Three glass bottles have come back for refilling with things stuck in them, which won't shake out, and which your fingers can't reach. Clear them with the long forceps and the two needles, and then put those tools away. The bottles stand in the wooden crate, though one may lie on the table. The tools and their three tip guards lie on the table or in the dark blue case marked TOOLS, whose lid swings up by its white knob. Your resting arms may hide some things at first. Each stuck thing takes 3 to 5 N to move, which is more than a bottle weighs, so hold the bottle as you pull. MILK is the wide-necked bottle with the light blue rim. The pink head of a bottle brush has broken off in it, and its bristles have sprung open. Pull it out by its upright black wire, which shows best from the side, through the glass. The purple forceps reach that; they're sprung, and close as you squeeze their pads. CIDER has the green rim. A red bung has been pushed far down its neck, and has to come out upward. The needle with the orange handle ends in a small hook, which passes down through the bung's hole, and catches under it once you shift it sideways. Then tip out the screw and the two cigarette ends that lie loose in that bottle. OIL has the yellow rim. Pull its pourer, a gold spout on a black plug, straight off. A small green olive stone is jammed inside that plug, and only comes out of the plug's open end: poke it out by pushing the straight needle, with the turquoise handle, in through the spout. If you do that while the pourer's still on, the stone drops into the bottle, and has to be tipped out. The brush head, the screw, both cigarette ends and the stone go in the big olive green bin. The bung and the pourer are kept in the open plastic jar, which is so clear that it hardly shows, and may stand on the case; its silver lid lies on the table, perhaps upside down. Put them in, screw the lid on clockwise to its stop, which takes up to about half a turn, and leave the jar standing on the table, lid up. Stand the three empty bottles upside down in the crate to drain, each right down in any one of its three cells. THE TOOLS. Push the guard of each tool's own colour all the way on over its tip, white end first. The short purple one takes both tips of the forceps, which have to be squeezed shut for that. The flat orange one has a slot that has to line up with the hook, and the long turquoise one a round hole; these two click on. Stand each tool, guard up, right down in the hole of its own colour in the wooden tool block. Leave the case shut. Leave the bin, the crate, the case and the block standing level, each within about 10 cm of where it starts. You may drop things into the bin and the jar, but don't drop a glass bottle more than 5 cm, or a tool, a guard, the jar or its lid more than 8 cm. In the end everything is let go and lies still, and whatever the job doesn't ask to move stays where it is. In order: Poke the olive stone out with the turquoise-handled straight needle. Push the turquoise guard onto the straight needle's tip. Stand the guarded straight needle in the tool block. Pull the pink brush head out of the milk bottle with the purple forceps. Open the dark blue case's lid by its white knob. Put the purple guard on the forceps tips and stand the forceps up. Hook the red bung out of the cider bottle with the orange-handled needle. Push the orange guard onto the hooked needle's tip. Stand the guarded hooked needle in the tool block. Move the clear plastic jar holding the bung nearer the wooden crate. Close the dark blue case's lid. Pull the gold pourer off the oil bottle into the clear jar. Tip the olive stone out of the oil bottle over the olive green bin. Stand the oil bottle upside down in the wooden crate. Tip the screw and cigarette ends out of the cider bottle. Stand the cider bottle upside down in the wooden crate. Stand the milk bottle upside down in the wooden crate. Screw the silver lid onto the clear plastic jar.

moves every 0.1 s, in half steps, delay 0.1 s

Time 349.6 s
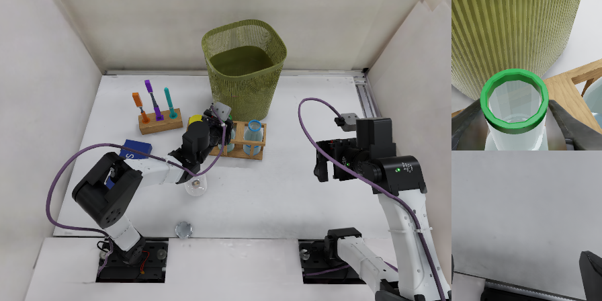C560 R568679339481578559598513514081 L500697391547515587588501452034

R474440519516536549500 L493388493
R474434519517538551508 L493358496
R472430520518538552508 L495338497509498494490
R474426521517538554506 L495332497510498492490
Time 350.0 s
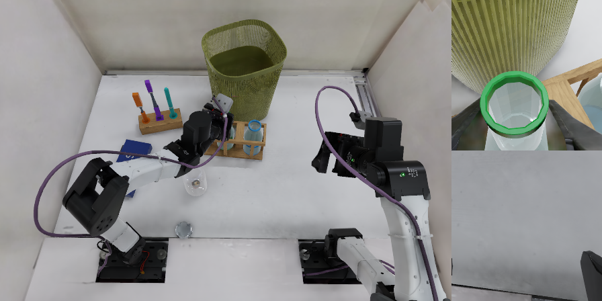C560 R566674341478571567594533496089 L500687391547520586588501452034

R476426522517538554500 L493338496511498490490
R479424522517538554500 L498346489507496478490
R480424520519536555500 L505352482503496466490
R482422520518536557500 L514352475498494448490
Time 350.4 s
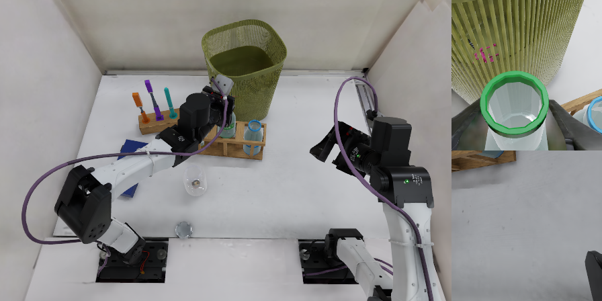C560 R564668344477562575582553481089 L501672392546519587588498453034

R484422521517536559500 L522348469496492436490
R484426521515534558500 L534350462495492423490
R485428519513532556500 L536356459492492416490
R486432517513530556500 L538368460490492412490
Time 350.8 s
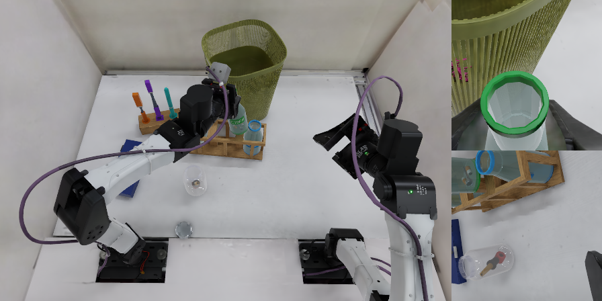C560 R563659347477551583562573472089 L504663390543516589589478461034

R490434515513528556500 L553364456489496400490
R491436513513528556500 L579354444492504387490
R491442513512526555500 L605344434494512374490
R490446515509524556500 L626334427495518361490
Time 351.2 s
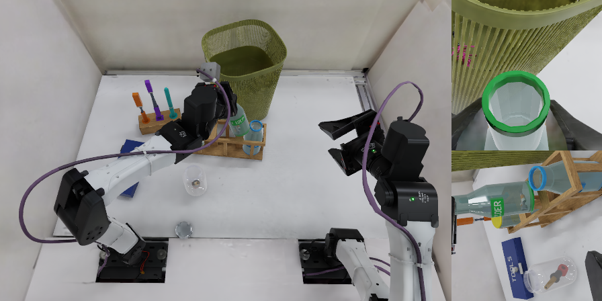C560 R563652348478541588537587468089 L501664390528518594590462480036

R494446517509524556500 L641330422495524349484
R496446517510522554500 L651330422497528343482
R497446515511522553500 L628336435496520352482
R498448513511520550500 L569360464492504376486
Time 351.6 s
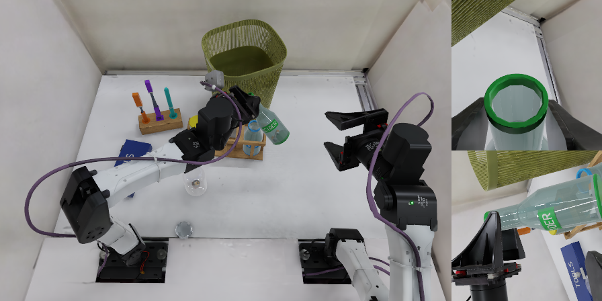C560 R563647351479534592510594468089 L523655378544506590557420478034

R500450512510518547500 L536386481489496393486
R502454511509516542500 L523400486489492407486
R503460509509514537500 L522406481492496416490
R501468506508510524500 L515408481498498434490
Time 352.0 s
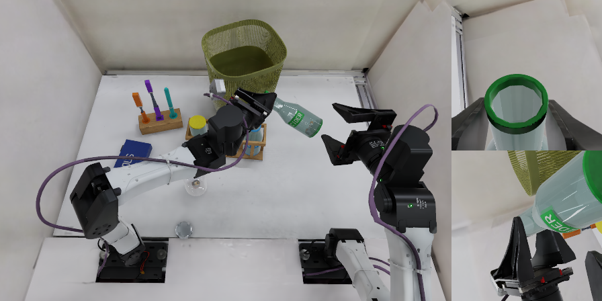C560 R563642352481528594488595470089 L529652377541501591528405488034

R499478502507506514500 L502408487503498447490
R498482499507502507500 L493410493506498458490
R498486499507502504500 L492412495508498462490
R498488499506500502500 L493414493507500467490
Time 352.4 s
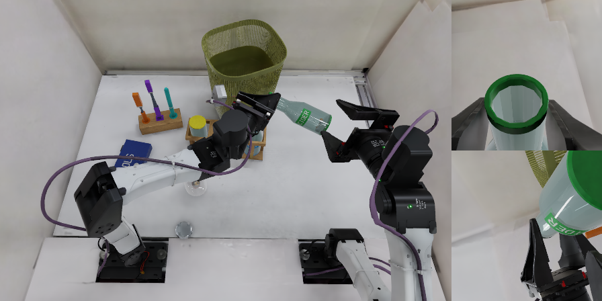C560 R563640353481525595482594471089 L531651377539500592520402491034

R498488499 L494416491509500468490
R498490499 L494422491510500470490
R498492499 L494440491507502478490
R498494499 L495466492505502489490
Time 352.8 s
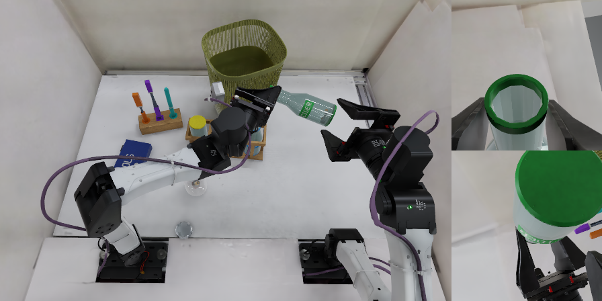C560 R563639353482523596482595473089 L531642377538492592508401488034

L494484494
L496494495
L496496495
L495496497
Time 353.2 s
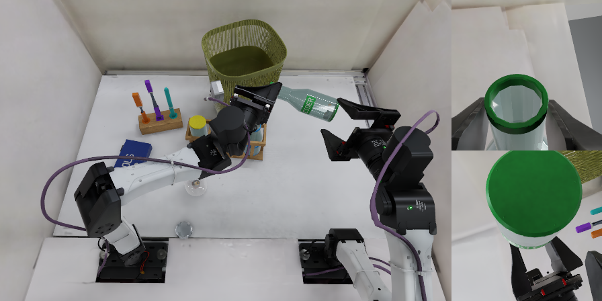C560 R563639353481523596482595474089 L530641377538490592506401487034

L495496497
L497500498
L498506499
L502510501
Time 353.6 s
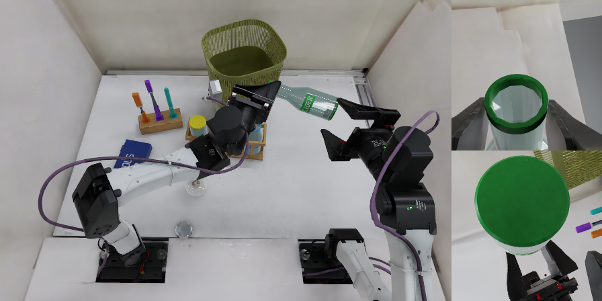C560 R563639353481523596482595474089 L529639376538489592504401486034

L503514502
L504514501
L503512502
L503512502
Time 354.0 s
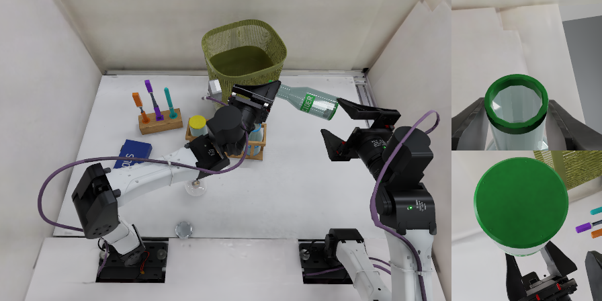C560 R563639353481523596482595474089 L529639376538489592505401486034

L504512501
L503512499
L503510499
L502510501
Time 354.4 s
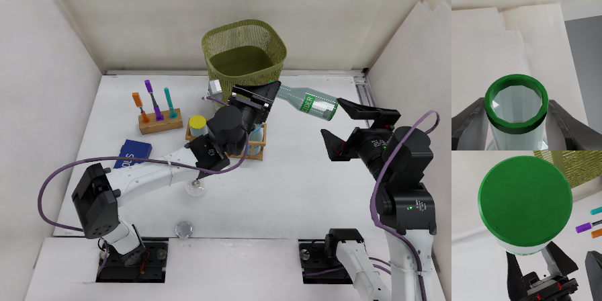C560 R563639353481523596482595474089 L530639376538490592506401486034

L502508501
L502508501
L502508501
R498504511501502503500 L502506501
R496510524 L502506501
R495516540501504506500 L502506501
R498522551502506508500 L502506501
R499528552499506509500 L502506501
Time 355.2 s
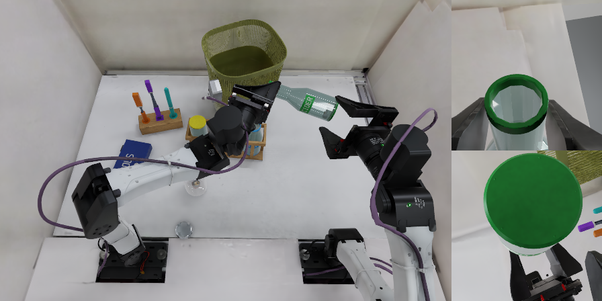C560 R562639356481522596481595475089 L530639376538490592506401487034

R499524545501506510500 L502506501
R502514534502506508500 L503506499
R501512527505506508500 L503506499
R501512524503506507500 L502506501
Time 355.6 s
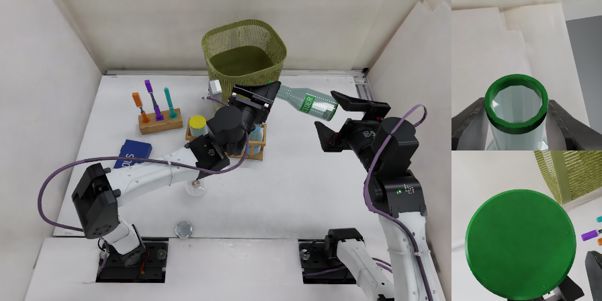C560 R561642361481522596478594475089 L530639376538490592506401487034

R501516524503506507500 L502506501
R500516526501504506500 L502506501
R501518524499504504500 L502506501
R502516518 L502504501
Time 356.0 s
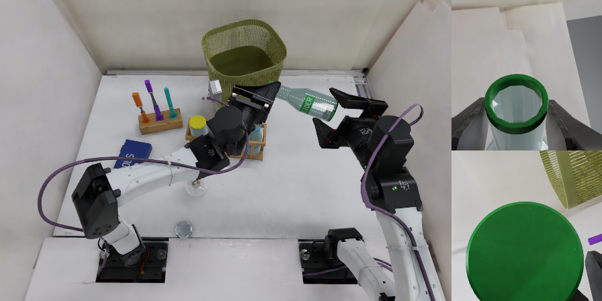C560 R561642364482520596477594476089 L530640376538490592506401487034

R502514511
R503514507
R502514504
R502514504
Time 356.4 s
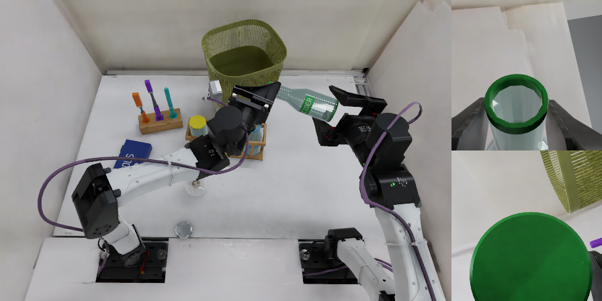C560 R561642365483520597476594477089 L530640376538490592506401487034

R502516504
R502514504
R502508501
hold
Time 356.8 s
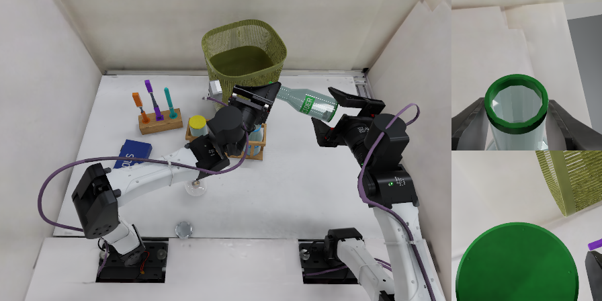C560 R561645366483521596475594475089 L530640376538490592506401487034

hold
hold
hold
hold
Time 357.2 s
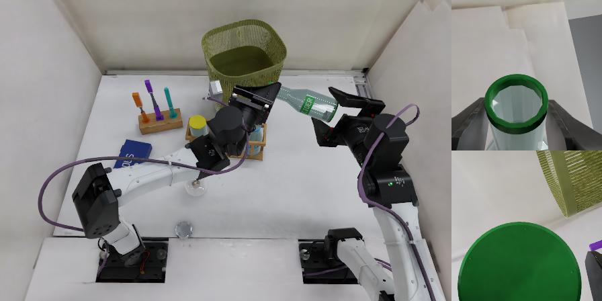C560 R561644366483521596475594476089 L530640376538490592507401487034

hold
R500502500500500500460
R500502500500500500460
R500502500500500500465
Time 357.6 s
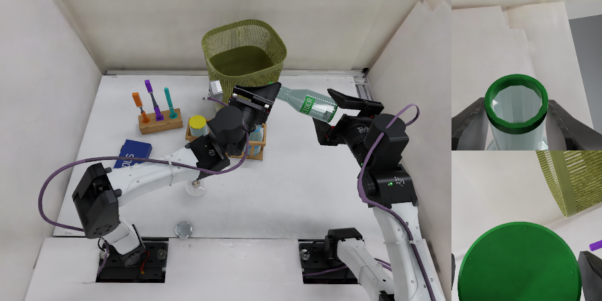C560 R561645366483521596475594475060 L530640376538490592506401487034

R500496500502500501484
R500496500502500501484
R500496500502500501484
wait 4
L500498500500500500522
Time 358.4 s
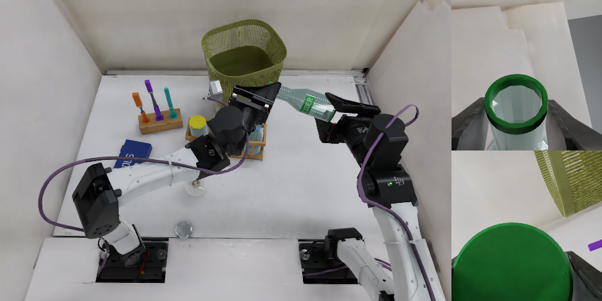C560 R561645366483521596475594475060 L530640376538490592506401487034

L500498500500500500522
L500498500500500500520
R501488498 L500508500
R501488498 L500508500
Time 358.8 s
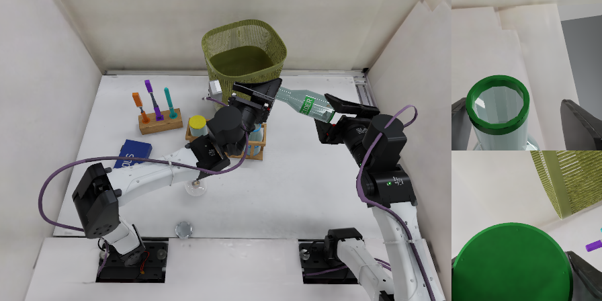C560 R561646366483522596475593474060 L530639376538489592503401486054

R501488498 L500508500
R501488498 L500508500
R501488498 L500508500
R498488499 L500508500
R498488499 L500508500
R498488499 L500508500
R501488498 L500506500
R501488498 L500504500
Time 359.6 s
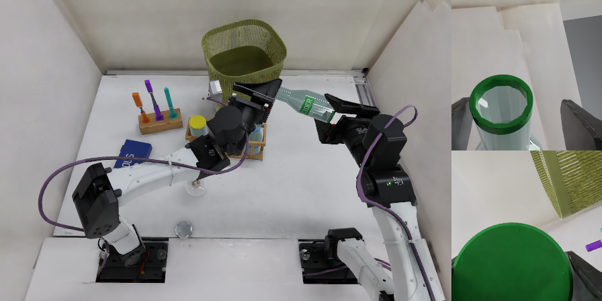C560 R561646366483522596475593474060 L530640376538490592505401487054

R500488500
R498488499
R498490499
R500492500
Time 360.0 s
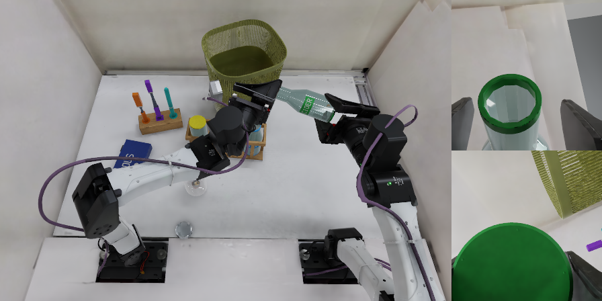C560 R561646366483522596475593475060 L530640376538490592506401487054

R502496501
R500496500
R500496500
hold
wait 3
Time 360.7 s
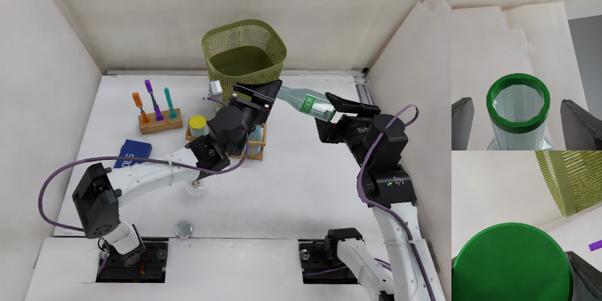C560 R561645366483521596475594475060 L530640376538490592506401487054

hold
R502502497498498499490 L498498496
R504504493498496499490 L495498492
R515504488 L490502482500498500500
R527508484500494500490 L484504473
R527506496501492496490 L478514453
R519506508502490494490 L475530439497498505500
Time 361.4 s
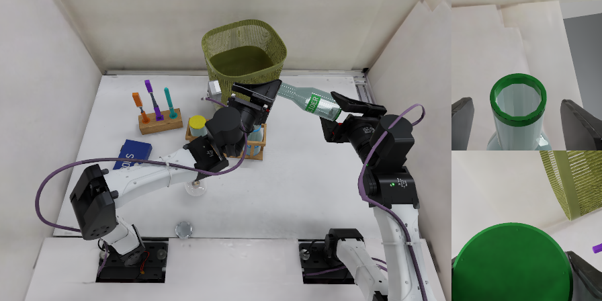C560 R567643365485518597474594478060 L529639373540489591505401486054

R501510532500484493490 L465548437495502518500
R493504548501480491490 L454556442492506531500
R487498563501478491490 L433568452491508544500
R489494572504480491490 L423580457488512554500
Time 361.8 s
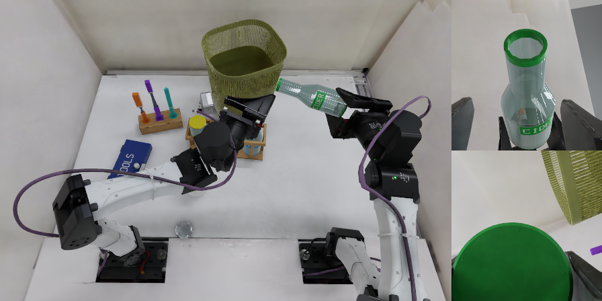C560 R568644372480519596478595477060 L522641363542493590512402487054

R484490576507480490490 L419596459488516566500
R476482573510478488490 L418610461485520574500
R473480578512476489490 L410622466484522580500
R473482582512476489490 L407628463483524582500
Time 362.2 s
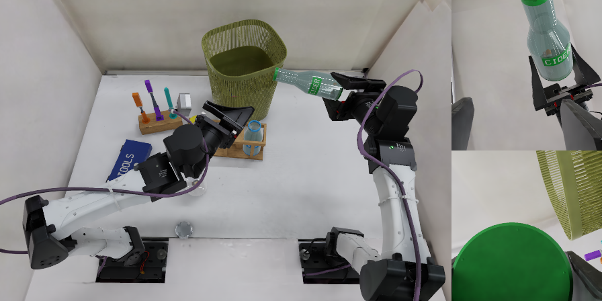C560 R567642385474519595484596477060 L507644357549505587533407487054

R466488585511476490490 L402632460482526583500
R463490586511474490490 L400632456479526584500
R462490585511476490490 L397626460480526582500
R462492585511476490490 L396614461480524578500
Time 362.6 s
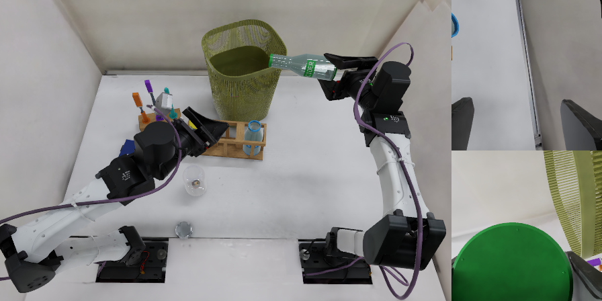C560 R564641400466516593490597480060 L491655352551526582561422487054

R463494583511478490490 L394596465483522575500
R463496583511478490490 L393578466486522570500
R463498583513478492490 L393566466485522567500
R464500581512478493490 L392566468486520565500
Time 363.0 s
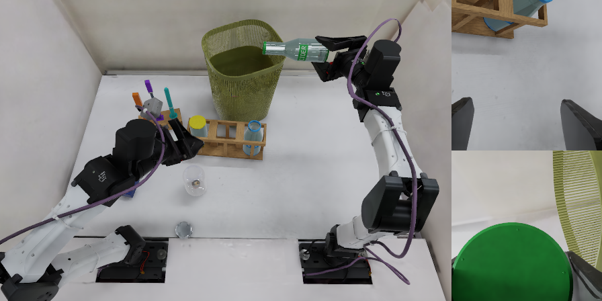C560 R561640416459512591496599485060 L473665348545547576581444487054

R463500579512478493490 L395568463484522566500
R461500575513480494490 L396572461481526566500
R461498570514480493490 L399568461477526564500
R462498566514480493490 L402564460477526564500
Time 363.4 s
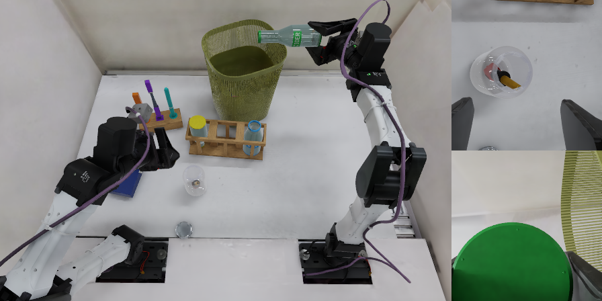C560 R558639430453506588499600492060 L456673344533563570594468484054

R464500560513482494490 L411560461476526559500
R467502555512484496490 L416556464477526554500
R470506543509486497490 L426548471477524547500
R472506536507488497490 L437540476479522539500
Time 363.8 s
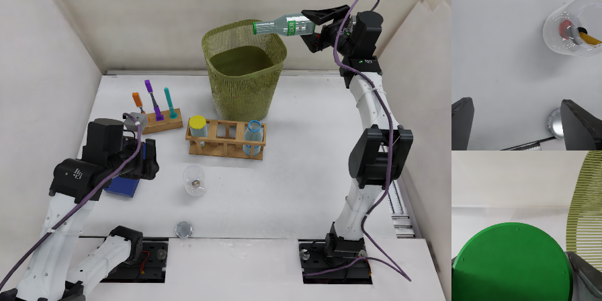C560 R555638440447500585502600501060 L442680339521576562597491478054

R476508518504490498490 L463528483484518528500
R482508505501492498490 L480518490489512517500
R483508496498494499490 L493512496492508509500
R486508496 L496510499492502505500
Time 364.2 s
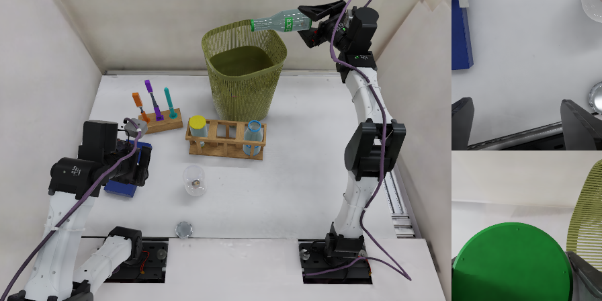C560 R554638443445498584502600504060 L438682337517580557596500471054

R488510497 L497508501493500503500
R488510497 L499508502492500502500
R488510497 L499506502494500501500
R491510499
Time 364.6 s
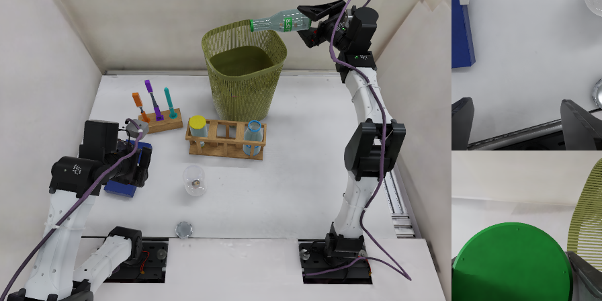C560 R553638443444497583502600505060 L438683337517582555595501470054

R496510499
R500510500
R503510502
R503510502
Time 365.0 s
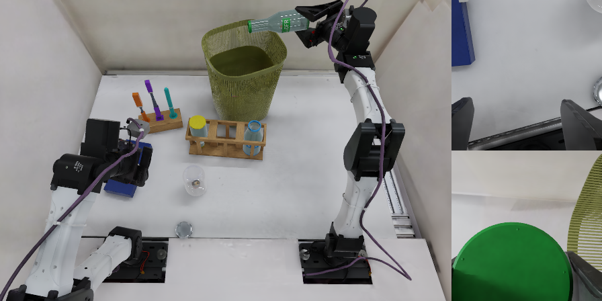C560 R552638443443498582502600505060 L438683337517582554595501470054

R503508502
R503506502
R503504502
R503504502
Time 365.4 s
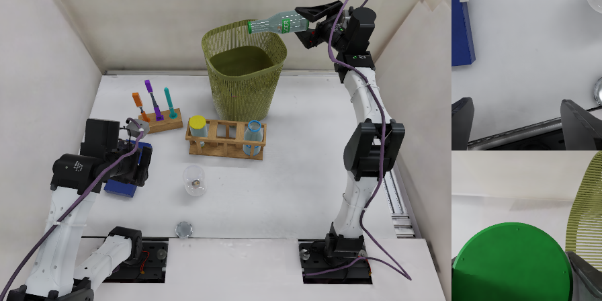C560 R552639443443499582502600503060 L437683337516582555595501470054

R503502502
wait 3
R503496499504502493490
R501492498509502487490
R494476491523504460490
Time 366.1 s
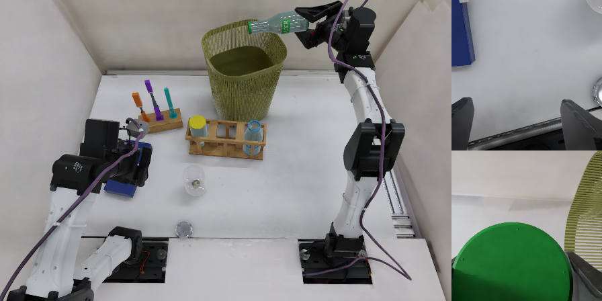C560 R552639443443500582504600503060 L438683337517582555595501470054

R488458482538508439490
R472440470551514418490
R457436456555518405490
R441436440552522402490
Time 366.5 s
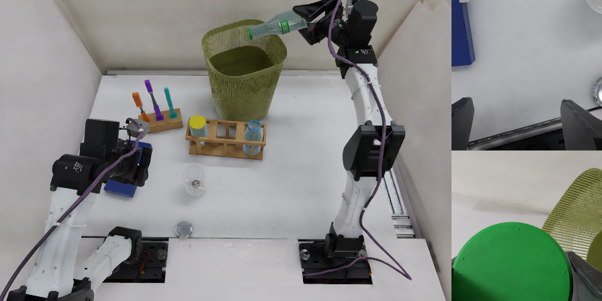C560 R549637442447503585535592519060 L438683337517582555595501470054

R436420425553526401490
R435400417553530403490
R439392417553534403490
R440402427549538406490
